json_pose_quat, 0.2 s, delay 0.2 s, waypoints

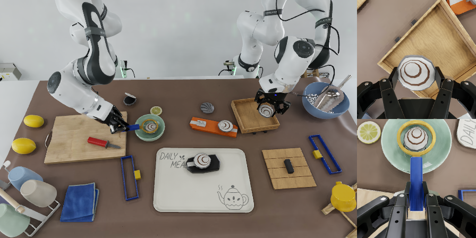R 502 -242 86, -9 49 -87, 98 21 1, 20. L 430 377 79, -1 -4 -100, -59 -81 4, 68. Camera 1044 -44 891, -58 3 -81, 3 100 1
{"right": {"position": [0.502, -0.242, 0.086], "rotation": [0.195, -0.608, -0.752, -0.166], "gripper": 0.020}, "left": {"position": [0.430, 0.377, 0.079], "rotation": [0.021, 0.950, -0.310, 0.002], "gripper": 0.068}}

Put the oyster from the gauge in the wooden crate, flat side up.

{"right": {"rotation": [0.195, -0.608, -0.751, -0.166], "gripper": 0.000}, "left": {"position": [0.442, 0.386, 0.059], "rotation": [-0.003, 0.945, -0.327, 0.000], "gripper": 0.027}}
